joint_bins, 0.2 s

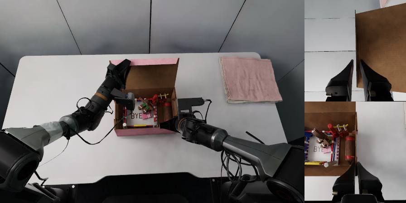R joints 46 91 -41 -35 31 72, 259 -134 98, 42 2 -91, 4 -100 0, 5. L joints -32 100 -42 -1 -54 90, 409 56 262, 86 -51 -1, -1 -1 -100, 18. Camera 6 3 859, 41 -5 -91, -4 -100 3

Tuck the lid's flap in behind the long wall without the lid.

128 128 128 128 128 128 0 126 111 114 118 194 116 92
